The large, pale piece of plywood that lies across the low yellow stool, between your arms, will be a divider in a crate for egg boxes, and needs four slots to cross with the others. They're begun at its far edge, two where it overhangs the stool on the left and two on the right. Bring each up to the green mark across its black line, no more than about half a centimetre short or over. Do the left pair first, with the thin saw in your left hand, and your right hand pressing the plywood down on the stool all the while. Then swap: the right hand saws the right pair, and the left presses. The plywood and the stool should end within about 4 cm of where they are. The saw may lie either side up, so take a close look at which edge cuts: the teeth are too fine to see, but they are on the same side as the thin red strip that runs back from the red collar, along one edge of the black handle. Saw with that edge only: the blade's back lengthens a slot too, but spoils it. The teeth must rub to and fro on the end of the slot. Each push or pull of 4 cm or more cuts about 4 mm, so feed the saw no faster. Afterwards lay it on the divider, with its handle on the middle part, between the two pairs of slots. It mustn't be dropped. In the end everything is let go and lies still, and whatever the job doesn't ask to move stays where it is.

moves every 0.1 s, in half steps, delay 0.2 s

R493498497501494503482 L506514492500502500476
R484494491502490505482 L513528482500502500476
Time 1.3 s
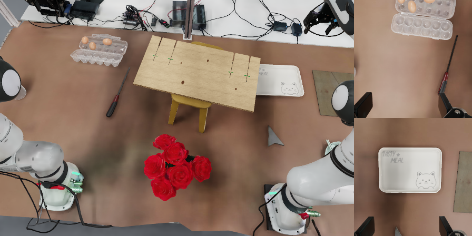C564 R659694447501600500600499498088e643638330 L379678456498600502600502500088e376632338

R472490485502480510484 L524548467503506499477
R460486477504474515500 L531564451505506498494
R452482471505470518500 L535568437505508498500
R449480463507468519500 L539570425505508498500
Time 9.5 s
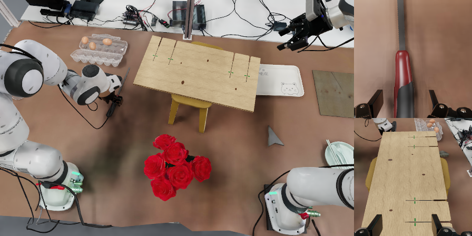C564 R605675418438577516524500597070e637627288 L422796415504599512596499474064e387639351

L497514512
L497512512
L497508512
L495504511
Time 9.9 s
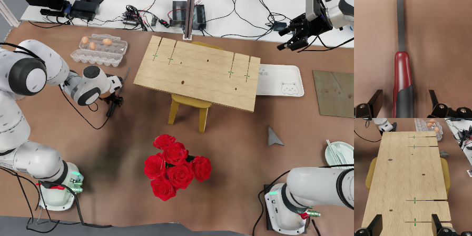C564 R605675418438577516524500597070e637627288 L422798415504599512596499474064e388640353

L496502509
L496500509
L496498509
L496498509
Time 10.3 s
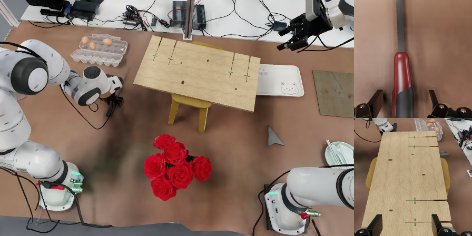C564 R605675418438577516524500597070e637627288 L422799415504599512596499474064e388641354

L497500507
L498500505
hold
hold
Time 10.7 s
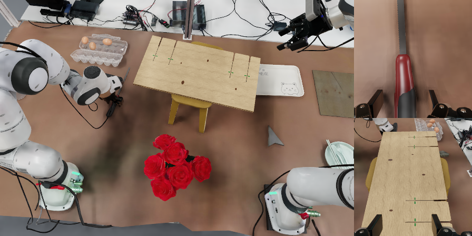C564 R605675418438577516524500597070e637627288 L422799417504599513596500472064e388641354

hold
hold
L500500500500500500460
L500500500500500500460
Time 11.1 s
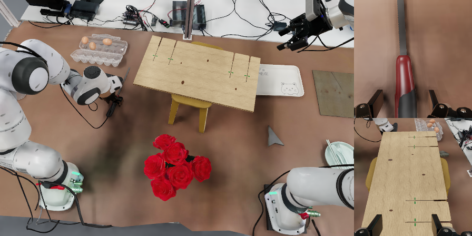C564 R605675418438577516524500597070e637627288 L422799417504599513596500472064e388641354

L500500500500500500460
L500500500500500500460
L499502497498500499471
L500502496498500499471
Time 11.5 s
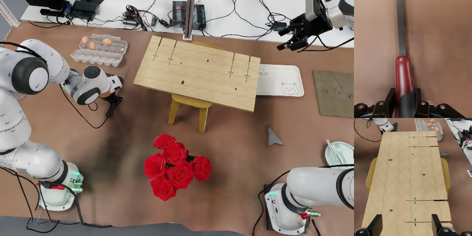C564 R605675418438577515524500597070e637627288 L422799417504599514596500472030e388641354

L500502496498500499471
L500502496
L500502496
L500502496
L499502497
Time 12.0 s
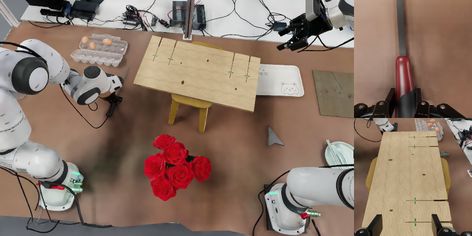C564 R605675418438577515524500597070e637627288 L422799417504599514596500472030e388641354

L499486497
L499472497
L499442497
L496414500
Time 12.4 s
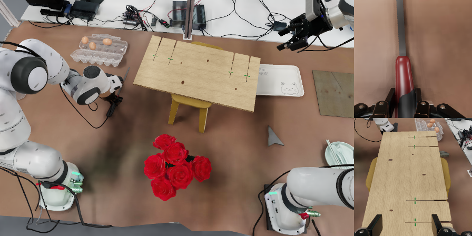C564 R605675418438577515524500597070e637627288 L423799417505599513596499472030e387641353

L492398503501498503490
L489380504504498502490
L488374501502496501490
L489372495503496499490
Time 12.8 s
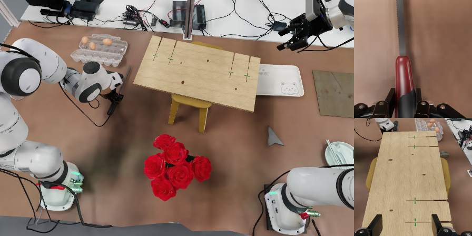C564 R605675418438577515524500597070e637627288 L425791418506599511596497473030e385637348

L485398489
L486398487503498499490
L489398486501496498490
L492388488
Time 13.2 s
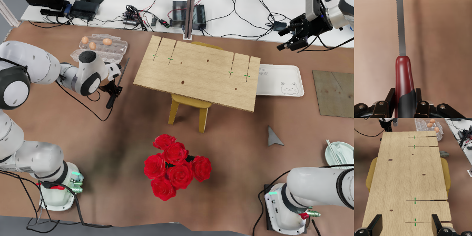C564 R605675418438577515524500597070e637627288 L426777419508599512597495475030e383632336

L493402490
L502394496502496496490
L510390498500494491490
L517382501499494488490
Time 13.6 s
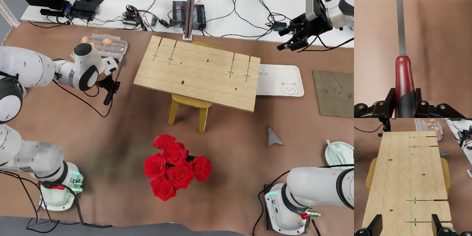C564 R605675418438577515524500597070e637627288 L425766419508599511597495477030e383630326

L515400500500496491490
L522398501499494488490
L528396502498490486490
L534388502495488482490
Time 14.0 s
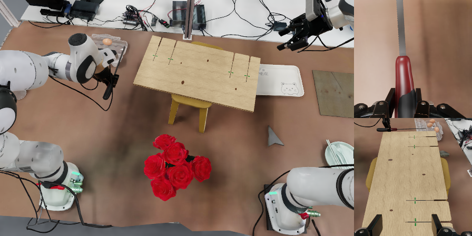C564 R605675418438577515524500597070e637627288 L428754420511599511598491480030e383628318

L528402502497492483490
L534400502496488480490
L542398504495486478490
L548394505492484474490
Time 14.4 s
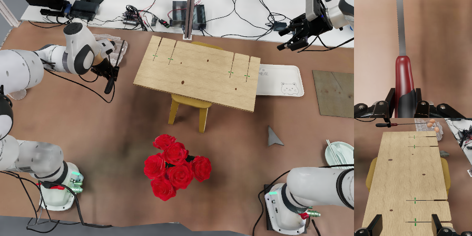C564 R605675418438577515524500597070e637627288 L432743421517598509598484486030e382628314

L558392509489480471490
L565394512486478467490
L559406510487478470490
R489506506 L565410512485478469490
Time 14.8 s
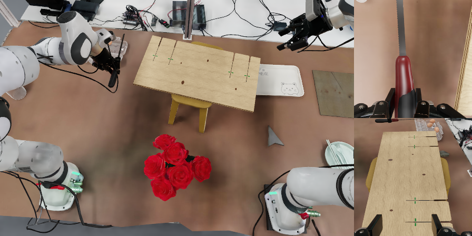C564 R605675418438577515524500597070e637627288 L439732423528596507596472495030e381628312

R475510511 L568412514482476468490
R472512514 L566420515483480470490
R453522527 L564424518482480472490
R437532542 L565426521480482471490
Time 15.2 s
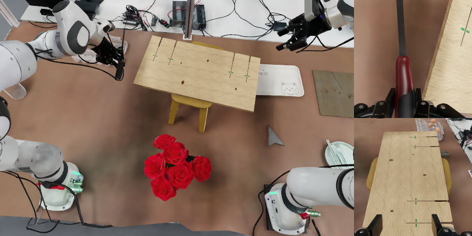C564 R603675417438577514523501597070e637627288 L447721425540591505591460508030e381628313

R421540552 L569424523479480469490
R434532544 L553438518485486475490
R429530545 L552438517484486477490
R426526547502504505500 L554436516482486476490
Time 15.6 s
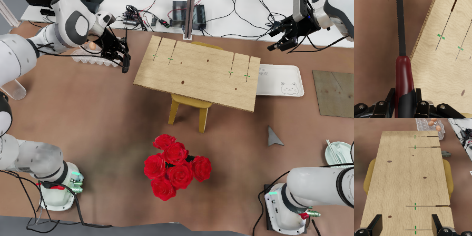C564 R594680421439578514523500597070e636627291 L454714428550586502585450519030e381628316

R416526554502504505500 L561428517479484473490
R423520548502502505500 L552434515482488476490
R418522550502502505500 L552432517482488476490
R416522554501502507500 L554430516480488476490
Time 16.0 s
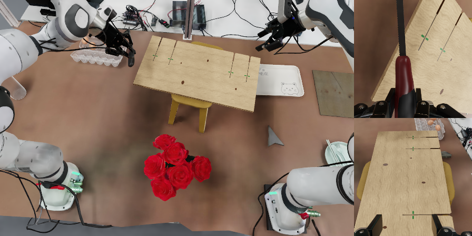C564 R585685425440579514524500597070e635628295 L461708430558582500578445529030e382629320

R409524560501502507500 L560424518478486472490
R420520554501502507500 L552432515482490476490
R417522557501502507500 L552432517480490476490
R414522558502502505500 L555430519479488475490
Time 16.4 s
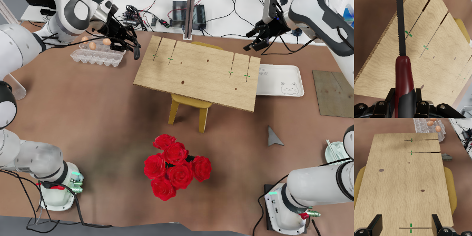C564 R575689429440579514524501597070e634628301 L467702432566575497570440538030e382629323

R406524561502502505500 L560424518477488474490
R419520553 L550432516481490478490
R416524554 L552432517480492477490
R415528556 L554428516478490477490
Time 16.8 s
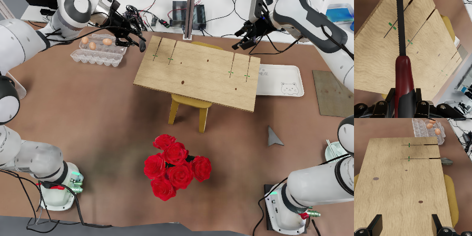C564 R565693434439578515524501597070e632630308 L474696434573568495562438548030e382630327

R409530560 L560424518475490473490
R423528553 L550432516480492477490
R422532555 L552432517480494477490
R420534556 L553432518478494477490
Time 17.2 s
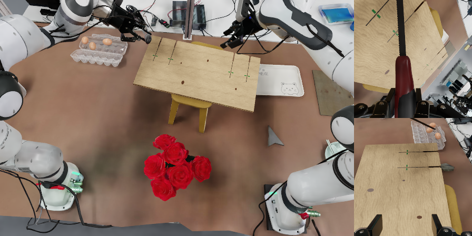C564 R554697439437577514524502597070e630632315 L480689437579560492553438557030e383631331

R412536559 L560426518474492475490
R423530553 L552434515477494478490
R418534555 L554434516477494478490
R417534557 L558432518475494478490
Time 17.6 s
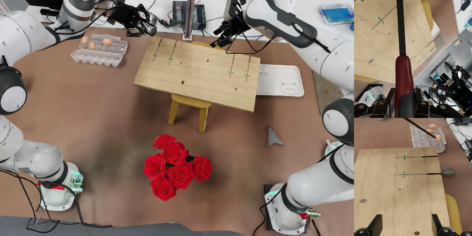C564 R544701444437577514524502597070e627635323 L487683439585552490545440566030e384632336

R409538560 L564426518472494474490
R427530550 L551438514479496479490
R435528547 L556440517475498478490
R446524541 L560440518472498474490
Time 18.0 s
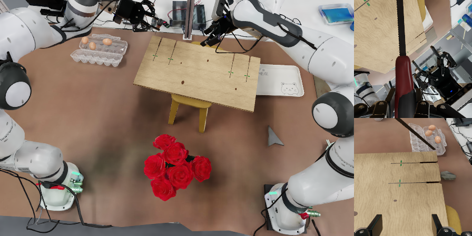C564 R534705449437577514524502597070e624640330 L494678441589543488537444574030e385634340

R453520536 L561440517472498474490
R463516529 L560452518473498477490
R469512523 L556460517475498478490
R478510519 L549464514478500481490
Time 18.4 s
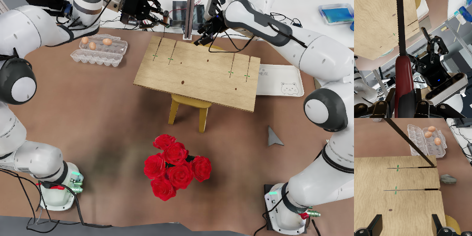C564 R529707452437577514524503597070e622643335 L500674444593533485530450581030e387636346

R482508516 L543466511481500483490
R483510514 L537466510485500484490
R483510514 L530464507488500488490
R483510512 L526466505488500488490
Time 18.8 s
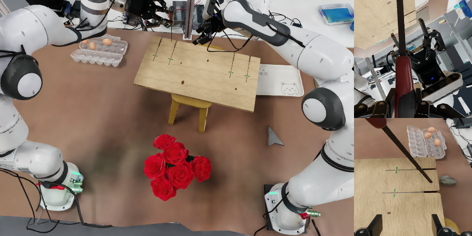C564 R528707453437577514525502597070e621644336 L506674446596524484526457586030e388639351

R489508510 L526468505488500488490
R497506507 L529470504488500488490
R502502505 L527472504490502489490
R505498502 L523470504493502490490
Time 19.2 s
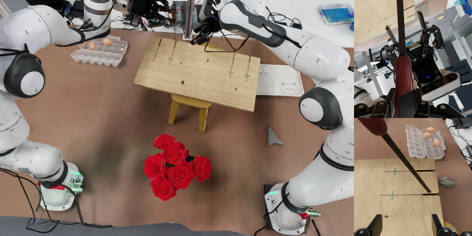C564 R526708454438577515525501597070e620645337 L508674447596521483524460588030e389640353

R505496498 L516468503495502491490
R502498496 L513466501497502492490
R502500495 L512466499497502492490
R501500494 L511466496496500494490
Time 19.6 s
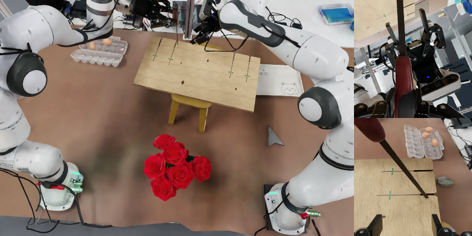C564 R526708455438577516525500597070e620646338 L509674447597519483524461589030e389641354

R502500495 L510472498
R502500495 L505484498
R502500495 L500494500
R502500495
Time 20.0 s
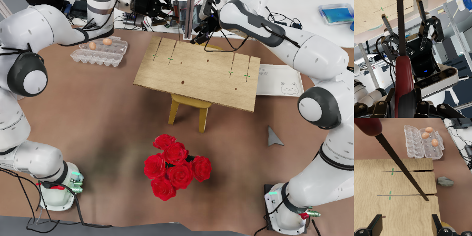C564 R526708455438577516525500597070e620646338 L511670447597516482523462590030e390641354

R502500495 L496502500
R502500495
R502500495
R502500495
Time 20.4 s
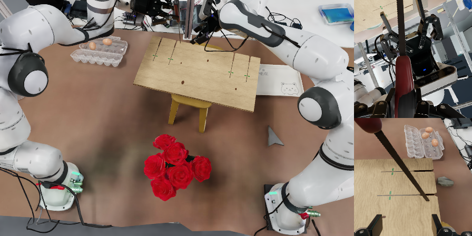C564 R526708455438577516525500597070e620646338 L511670447597516482523462590030e390641354

R502500495
R495518496 L491512491510500498490
R490536498 L481522483518500495490
R478562499 L469536472527502493490
R469580506 L456548462535502492490
R462592516 L448550454536500492490
R460600521 L442554454539500491490
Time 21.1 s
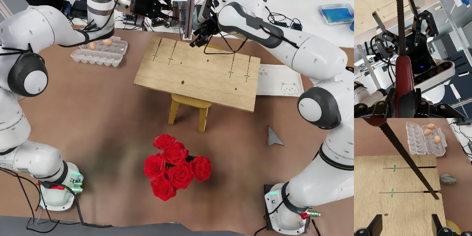C564 R525714453439578514525502597070e619647338 L510673446597514483522453585030e389641353

R461602522505500504500 L443560452544498491490
R469580521506498505500 L451550458536498492490
R476564520506498505500 L468556488527498495490
R484552517506498505500 L484560515519500498490
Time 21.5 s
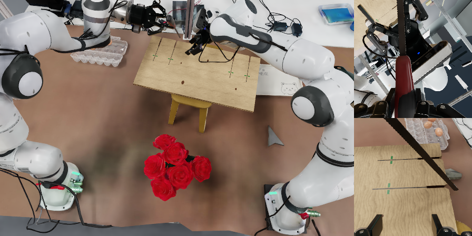C564 R521728454440579514526502597070e617650342 L504681443598512485519437575030e388639350

R486534516506498505500 L491546520513500500490
R488524512506498505500 L502548543504500500490
R488518512506498505500 L513548563497500501490
R488516512506498507500 L519544575495500502490
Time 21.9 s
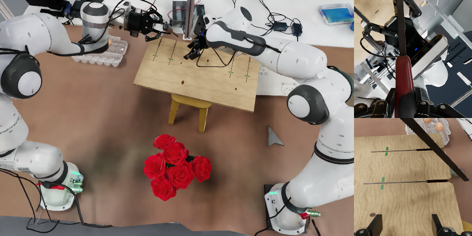C564 R520735454440579515526502597070e616653344 L502688444598512486518433572030e387640352

R488516512506498507500 L524554583491502505490
R488518512504498506500 L524564586488502508490
R488516512504498506500 L525568584487504509490
R488516512504498506500 L526572582487504509490
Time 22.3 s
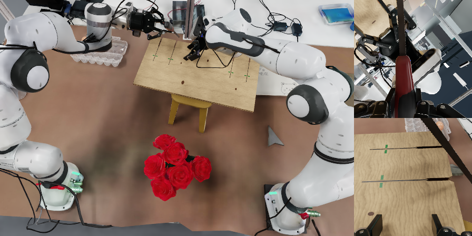C564 R520736454440579515526501597070e615653344 L504693454599510486517437576030e389646361

R488514512506498507500 L525570575489504510490
R488514512506498507500 L523564565490504508490
R488512512506498507500 L519554555491504509490
R488512512506498507500 L513542543494504508490
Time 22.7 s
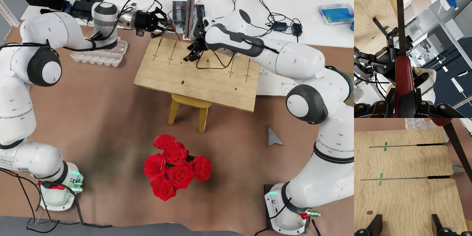C564 R520738454440579515526501597070e615654345 L507703465598511485518444581030e392657371

R488514512504498506500 L508534535491504509490
R488516512504500506500 L505530527491504509490
R489518510504500506500 L503526521490504508490
R489520510504500506500 L503526517491504509490
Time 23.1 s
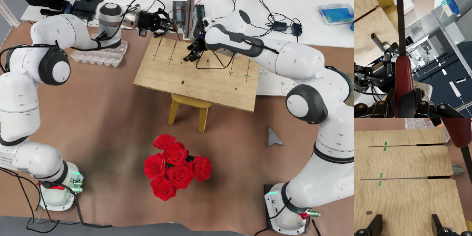C564 R520738454440579515526501597070e615654345 L508707469598512485519449584030e394663376

R489522510504498506500 L501526516491504509490
R489522510504498506500 L500526515492504507490
R491522511504498506500 L499522513495504506490
R491526511504498506500 L498518505490504508490
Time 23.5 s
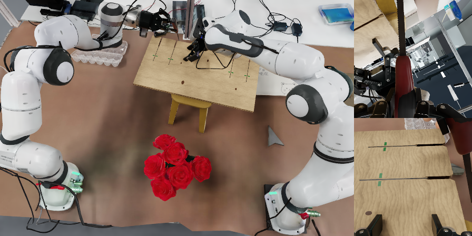C564 R520738454440579515526501597070e615654345 L509710471598512484520454587030e395666378

R491528511503498508500 L496512500484504510490
R491528511501500507500 L496510498487504509490
R490528508501500507500 L496508498494504508490
R490528508501500507500 L496510500499504506490
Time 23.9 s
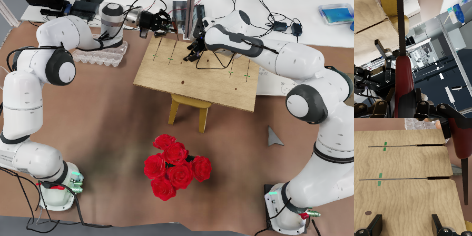C564 R520738454440579516526500597070e615654345 L509711472598512483520462590030e395668379

R491528509501500507500 L496512500501504507490
R491528509501500507500 L496512500501504507490
R490528508501500507500 L496512500501504507490
R492528507 L497508501502504505490
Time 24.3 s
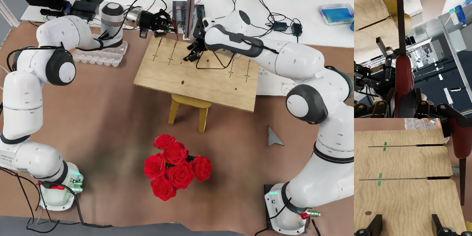C564 R520738455440578516526500597071e615654345 L509711472598513483521463590030e395668379

R493528506 L499504502
R493528506
R496528505
R496528505
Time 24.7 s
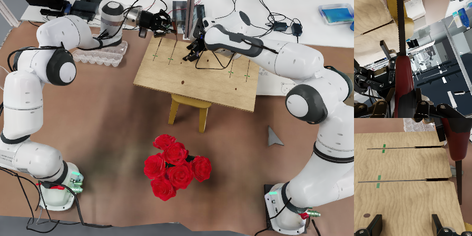C564 R519738455439577516526500597071e615654345 L509712472597516481523463590030e395668379

R496528505
R496528505
R496528505
R496528505
R496528505
R496528505 L499486493
R496528505 L498474486498500499490
R496528505 L496466480
R496528505 L491460476496500500490
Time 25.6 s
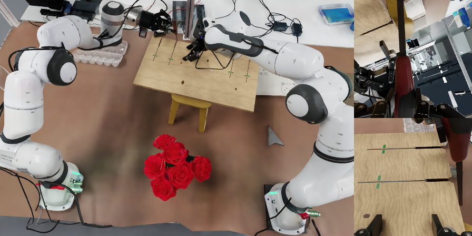C564 R519738455439577516526500597071e615654345 L509711472597515481524463590030e395669379

R496528505 L487458474
R496528505 L485458471
R496528505 L485462467495498502490
R496528505 L484464464495498502490
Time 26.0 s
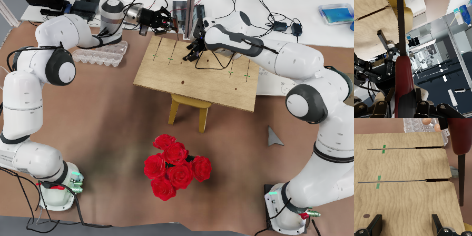C564 R519738455439577516526500597071e615654345 L510706470597515480524464590030e395667378

R496528505 L483466461495498502490
R496528505 L483466461495498502490
R496528505 L482466463495498502490
R496528505 L484464464495498502490
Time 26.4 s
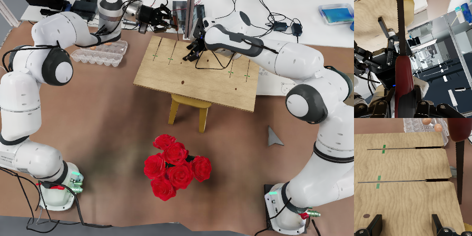C564 R519738455439577516526500597071e615654345 L510700468597515479525465590030e395663376

R496528505 L483476470
R496528505 L483486475
R496528505 L483496479
R496528505 L484502482
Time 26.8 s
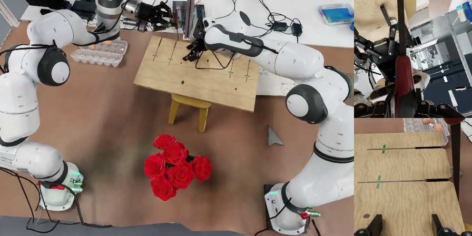C564 R519738455439577516526500597071e615654345 L509696465597516479525466591030e394660373

R496528505 L486502483
R496528505 L486500483
R496528505 L488500483
R496528505 L491504487
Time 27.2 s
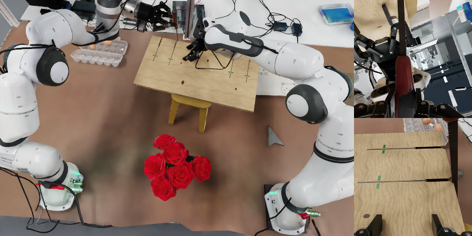C564 R519738455439577516526500597071e615654345 L509696465597516479525466591030e393659373

R496528505 L495508491
R496528505 L500510496
R496528505 L504508502
R496528505 L504504506
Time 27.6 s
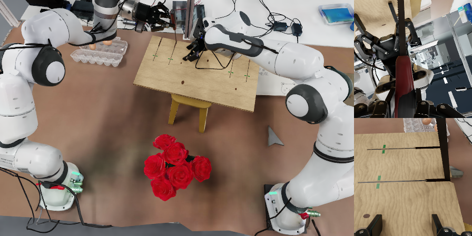C564 R519738455439577516526500597071e615654345 L507696462596517479525468591030e392656371

R496528505 L503500508
R496528505 L503498508
R496528505 L503500508
R496528505 L503500508
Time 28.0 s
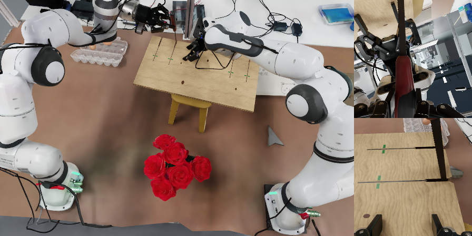C564 R519738455439577516526500597071e615654345 L507696462597516479525468591030e392656371

R496528505 L504500506
R496528505 L505500504
R496528505 L503500503
R496528505 L503500503
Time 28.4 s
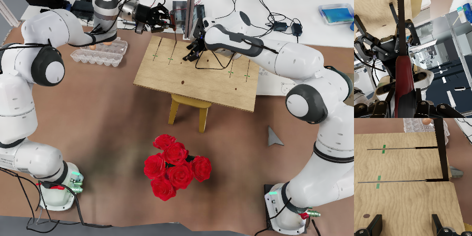C564 R519738455439577516526500597071e615654345 L507696463597516480524467591030e392656371

R496528505 L503500503
R496528505 L503500503
R496528505 L503500503
R496528505 L503500503
R496528505 L503500503
R496528505 L503500503
R496528505 L504500502
R496528505
R496528505
R496528505
R496528505
